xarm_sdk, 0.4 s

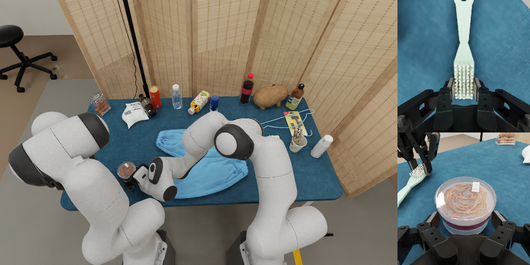R 323 362 33, 49 69 -54, 82 -57 2, 82. L 319 566 30, 0 0 -100, -68 73 0, 29. Camera -154 27 1102, 57 0 -82, 1 -100 1
right.set_servo_cartesian([323.4, 362.5, 32.5, 178.4, -57.5, 56.6])
right.set_gripper_position(823)
left.set_servo_cartesian([319.2, 565.5, 29.6, 180.0, -0.2, -137.0])
left.set_gripper_position(294)

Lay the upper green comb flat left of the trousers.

right.set_servo_cartesian([306.1, 370.6, 25.7, 180.3, -57.1, 55.7])
right.set_gripper_position(431)
left.set_servo_cartesian([335.0, 574.5, 23.5, 180.3, 0.2, -138.9])
left.set_gripper_position(2)
